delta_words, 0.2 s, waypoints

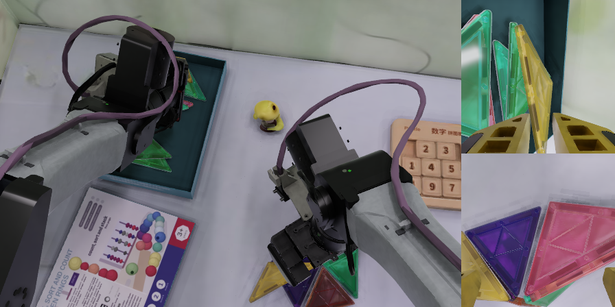R 124 768 162, 0 100 0, 84 0 54, 92. L -84 763 411, 19 72 67, 16 -70 70, 17. Camera 817, 0 94 35, 100 0 0

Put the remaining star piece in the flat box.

R right 0 open 1 L right 0 tipaway 0 close 1
